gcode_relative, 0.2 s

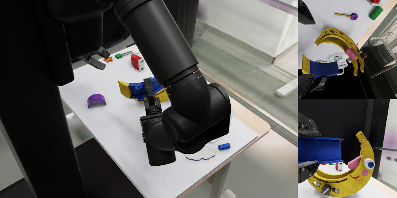R 208 -39 158, 50 87 -5, 8 -10 -99, 61. L 166 149 172, 54 -73 -42, -9 -55 83, 107. Camera -320 -720 898, 45 58 -68, 79 -61 0

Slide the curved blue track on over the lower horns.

T1 G91 G1 X5.4 Y9.8 Z4.3 A4.4 B3.7 C-5.2 S19.8
T2 G91 G1 X-11.5 Y-18.1 Z-1.4 A-8.1 B0.7 C1.1 S107.9
